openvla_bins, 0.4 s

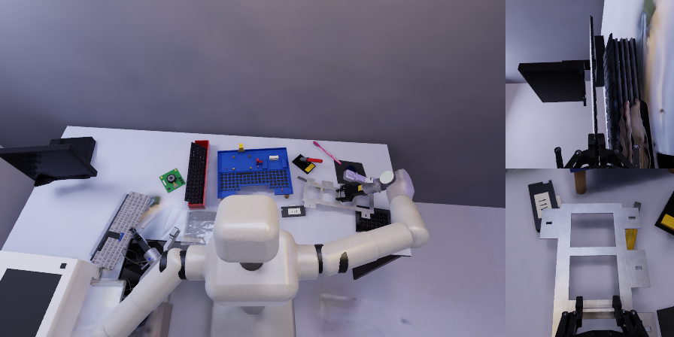R 420 126 1337, -63 28 72, 19 -84 50, 38. L -534 275 1235, -69 -62 38, 1 51 86, 4. Camera 1288, 0 -51 -86

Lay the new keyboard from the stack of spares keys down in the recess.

128 128 128 128 128 128 0 170 112 132 126 142 149 0
